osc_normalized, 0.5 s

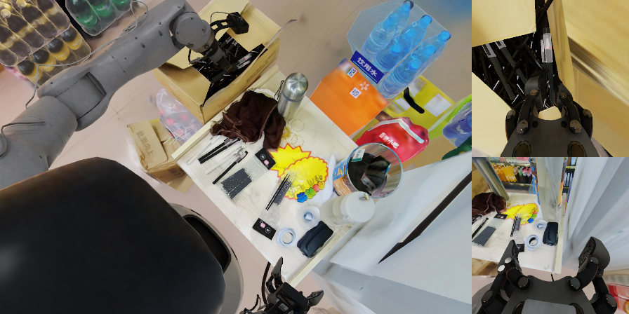R 255 -242 132, 96 13 -26, 13 -99 -2, 121. L 525 313 96, 27 -36 -89, -20 -93 31, 7. Camera 217 -46 1083, 13 15 -98, 72 -70 -1

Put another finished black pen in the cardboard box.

[0.000, 0.000, 0.000, 0.000, 0.000, 0.000, -1.00, 0.002, -0.031, -0.075, 0.000, 0.000, 0.000, 1.00]
